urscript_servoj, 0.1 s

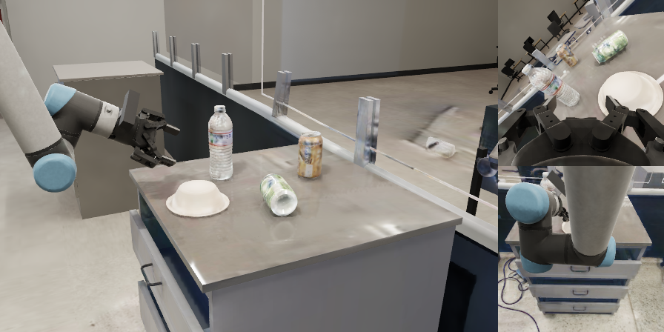R joints -186 -56 128 -224 -90 41, 636 66 126, 88 -9 -47, -39 -71 -58, 85. Camera 296 -971 476, 44 83 -35, 89 -46 0
servoj([-3.2532, -0.9778, 2.2304, -3.9050, -1.5630, 0.7171])
rq_move(1)

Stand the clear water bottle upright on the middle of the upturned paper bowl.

servoj([-3.1318, -0.9681, 2.0723, -3.7943, -1.6793, 0.2272])
rq_move(0)
